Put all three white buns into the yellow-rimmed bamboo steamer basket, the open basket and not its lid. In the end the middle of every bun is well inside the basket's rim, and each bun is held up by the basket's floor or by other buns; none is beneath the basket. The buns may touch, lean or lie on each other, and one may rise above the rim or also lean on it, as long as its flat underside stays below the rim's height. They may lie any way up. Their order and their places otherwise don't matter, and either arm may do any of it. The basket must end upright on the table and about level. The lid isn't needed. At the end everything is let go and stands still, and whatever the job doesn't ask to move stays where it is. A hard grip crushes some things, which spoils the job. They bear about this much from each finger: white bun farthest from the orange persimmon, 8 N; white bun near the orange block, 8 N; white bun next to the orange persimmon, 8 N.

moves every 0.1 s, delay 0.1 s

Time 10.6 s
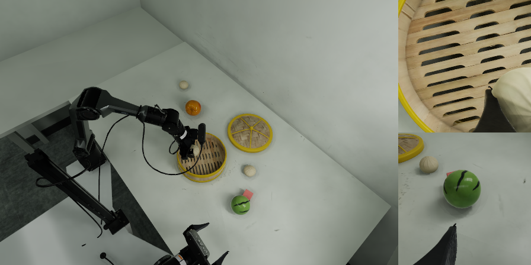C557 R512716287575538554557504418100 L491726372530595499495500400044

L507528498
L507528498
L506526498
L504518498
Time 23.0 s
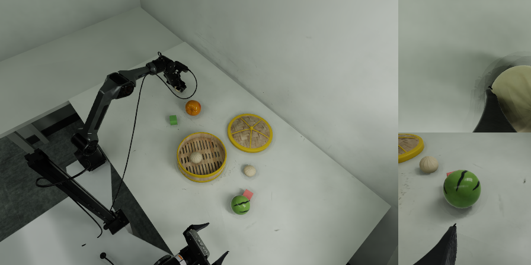C557 R512716287575538554557504418100 L470745482519596523576501434043

L502505501
L501504501
L501502501
hold
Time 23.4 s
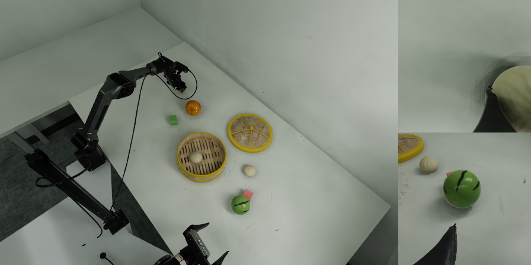C557 R512716287575538554557504418100 L470746482519595523576501434043

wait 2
L499493498
L497486495
L494471491
L491458487
L490444479
L489438473
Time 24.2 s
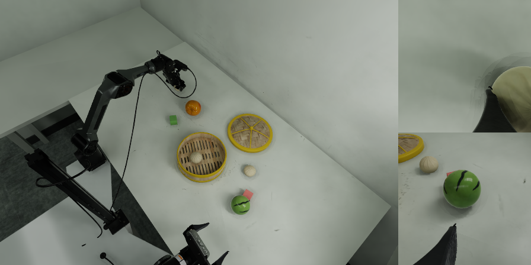C557 R512716287575538554557504418100 L468738481519595524576501434043

L491440465
L494445459
L496463468
L495478480
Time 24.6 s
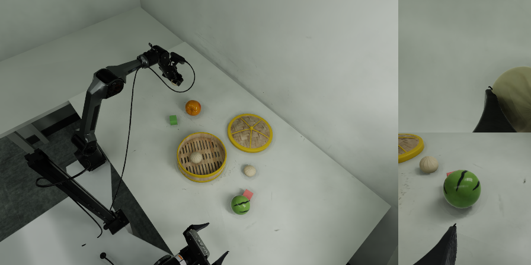C557 R512716287575538554557504418100 L468722471521595524575500434043

L494489490
L492493494498498502500
L493493494
L493492495
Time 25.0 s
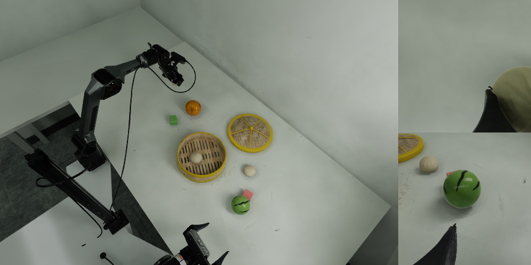C557 R512716287575538554557504418100 L468721470520595523575500434043

L495492497
L497494498
L498497499
hold
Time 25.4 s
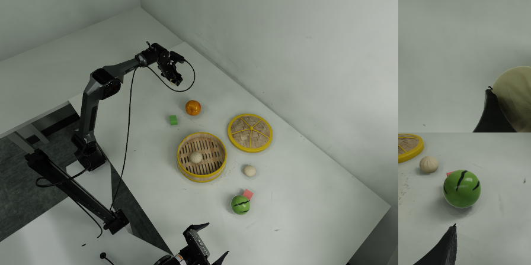C557 R512716287575538554557504418100 L467719469519596523576500435043

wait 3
L506501495500502500500
L521501480500507500500
L541502457500514500500
L562504429500523500500
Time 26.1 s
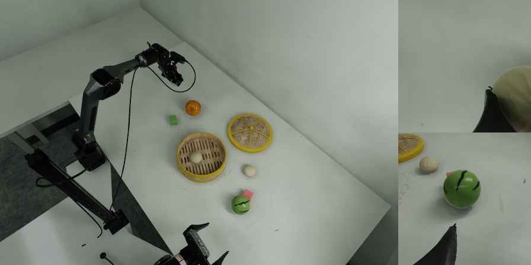C557 R512716287575538554557504418100 L470719466520596522574500433043

L574505404500529500500
L576505383500534499500
L570506369501537499500
L545504409501526499500
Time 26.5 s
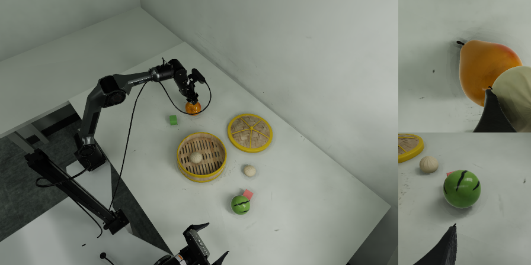C557 R512716287575538554557504418100 L495721429525596513545500411043

L537502406501526498500
L530502397501527498500
L526503381501530498500
L519503379500531498500
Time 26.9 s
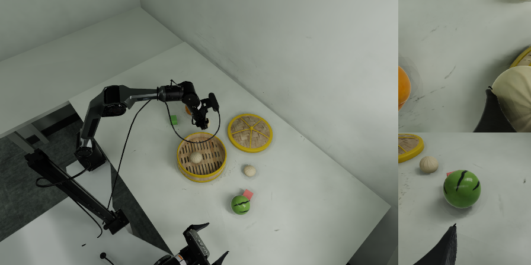C557 R512716287575538554557504418100 L505721395528596505516501401043

L510503402500525498500
L504504437500517498500
L503504470500508499500
L503504490500503499500
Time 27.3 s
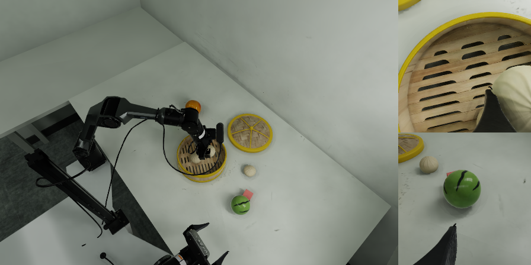C557 R512716287575538554557504418100 L507721369529596499493501400043

L504503497
L504503498
L504502499
L504502499
L504502499
L503502499
L502502500
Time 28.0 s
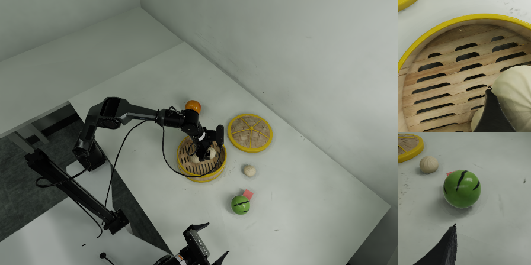C557 R512716287575538554557504418100 L507722368530596499493501400043

hold
hold
hold
hold
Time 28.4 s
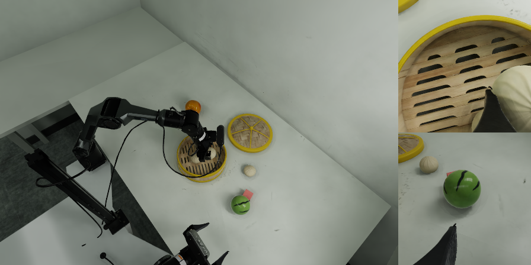C557 R512716287575538554557504418100 L508722368530595499493501400043

L503514497
L506528494
L506538494
L505541494
L503534495
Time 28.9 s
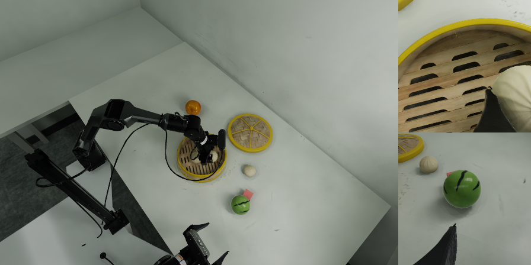C557 R512716287575538554557504418100 L510732367530595498492501400043

L503527497
L501519498
L500514498
L499509498500500500516
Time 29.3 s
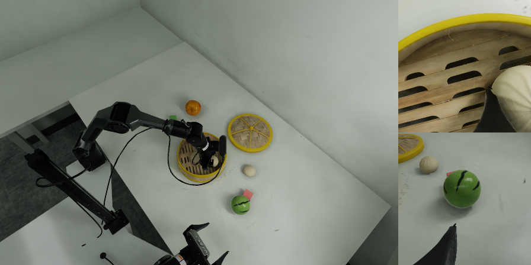C557 R512716287575538554557504418100 L511738367531595498492501400043

L498505498500500501516
L497505498500500501509
L496505498
L496504499
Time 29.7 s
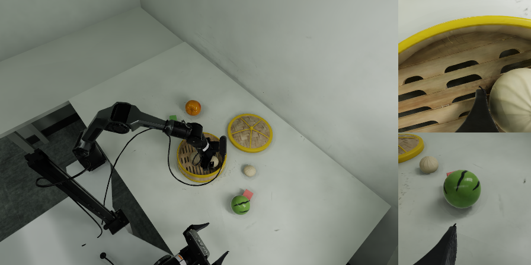C557 R512716287575538554557504418100 L512739367532595498492501400058

L496504498
L494489499
L492474499
L487454500
L485438501
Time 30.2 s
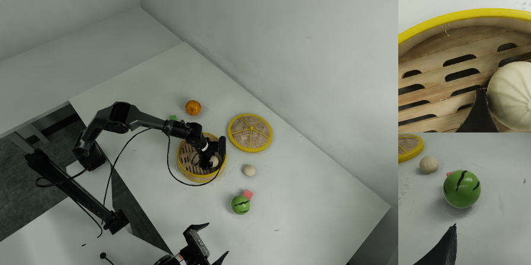C557 R512716287575538554557504418100 L510735367529596498492501400058

L482430501499499499519
L478431502499499500519
L482453501500500500510
L489474500
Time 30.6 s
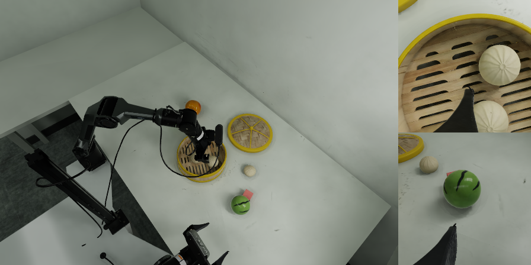C557 R512716287575538554557504418100 L505715367531595498492501400077

L494490500
L496494500
L497494500
L497494500
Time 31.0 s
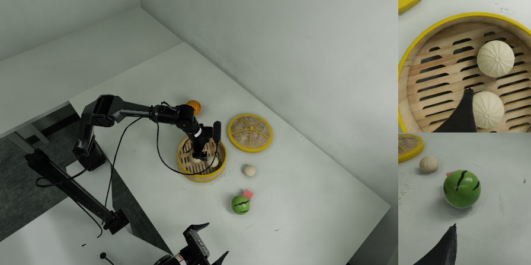C557 R512716287575538554557504418100 L504714367530595498492501400077

L498495500
L499495500
L500496500
L500498500
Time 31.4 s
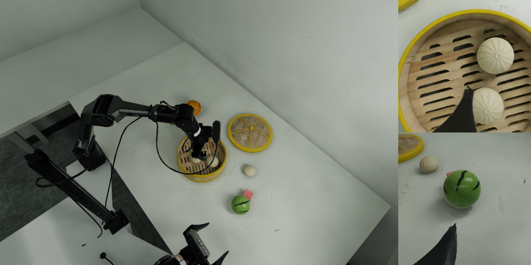C557 R512716287575538554557504418100 L504713367530595498492501400077

hold
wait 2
L501500508500498499500
L502501532500492497500
L500501565500484494500
